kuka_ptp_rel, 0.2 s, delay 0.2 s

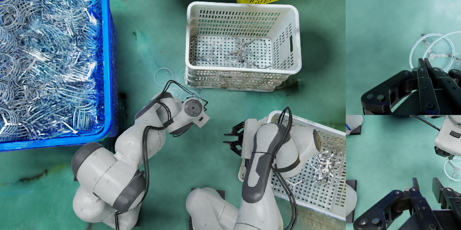R joints -26 -37 -9 -153 29 94 53, 290 -243 313, 6 64 -76, 100 -8 1, 27. L joints -25 12 -9 -137 21 156 33, 448 -86 98, 19 2 -98, 98 6 20, 3. Camera 162 -52 1317, 21 4 -98, 7 -100 -2

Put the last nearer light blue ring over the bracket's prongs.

R: GRIP(26.1)
L: PTP_REL {A1 -0.34, A2 0.87, A3 0.04, A4 0.35, A5 1.84, A6 0.38, A7 -1.20}
L: GRIP(0.1)
